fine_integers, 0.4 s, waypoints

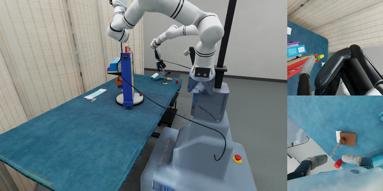R 356 -498 105, -51 31 -80, 40 -74 -54, 29, tips -3 94 123, -15 119 150, -15 87 76, -34 79 72, -51 80 66. L 509 47 583, 55 -72 -41, -3 -51 86, 88, tips 6 71 142, 17 149 151, 21 87 84, 37 78 73, 54 80 67. Camera 1 906 486, 34 -85 -40, -93 -37 -1
35562,-49812,10495,-24961,-7503,5819,2919,-263,9373,12332,-1458,11860,15009,-1540,8678,7637,-3421,7867,7248,-5137,8018,6620,50881,4654,58271,20305,3186,6299,8785,570,7088,14227,1722,14929,15074,2123,8669,8372,3705,7764,7261,5435,8027,6733

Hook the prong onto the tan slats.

34296,-48936,8524,-24927,-7542,5834,2554,-265,9365,12344,-1458,11872,15013,-1540,8679,7636,-3421,7867,7247,-5137,8019,6619,50878,4660,58271,20301,3188,6302,8859,569,7090,14227,1736,14861,15085,2123,8669,8372,3700,7768,7250,5433,8028,6729
